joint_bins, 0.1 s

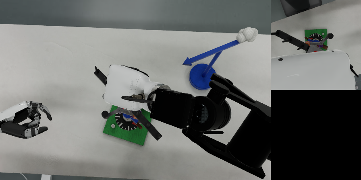R joints 116 -24 13 86 -98 39 20, 366 40 332, -8 3 -100, 30 95 1, 13, tips -42 134 182, -43 171 195, -48 131 147, -67 136 137, -87 143 129. L joints -29 78 -27 -89 29 -30 -28, 315 246 225, -15 -99 5, 93 -16 -32, 22, tips 18 113 196, 17 170 199, 28 130 154, 49 134 148, 71 139 144. Camera 195 9 956, 30 2 -96, 6 -100 0

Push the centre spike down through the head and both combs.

127 128 128 129 128 127 126 0 128 128 128 128 128 128 128 128 128 128 128 128 128 128 128 128 128 128 128 128 128 128 73 128 128 128 128 128 128 128 128 128 128 128 128 128 128 128
